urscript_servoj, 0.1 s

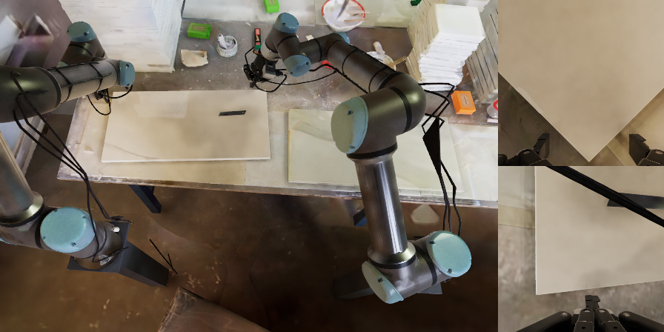R joints 115 -39 62 -120 -71 21, 656 43 32, -3 34 -94, -8 94 35, 0. L joints 84 -67 108 -132 -90 -56, 576 569 21, 1 0 -100, -77 64 0, 87. Camera -198 11 1064, 43 2 -90, 6 -100 1
servoj([2.0022, -0.6764, 1.0798, -2.0983, -1.2444, 0.3701]) # right
rq_move(255) # right
servoj([1.4604, -1.1646, 1.8853, -2.2999, -1.5719, -0.9805]) # left
rq_move(0) # left

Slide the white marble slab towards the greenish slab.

servoj([2.0034, -0.6683, 1.1003, -2.1248, -1.2447, 0.3713]) # right
rq_move(254) # right
servoj([1.4533, -1.1438, 1.9064, -2.3387, -1.5719, -0.9871]) # left
rq_move(1) # left
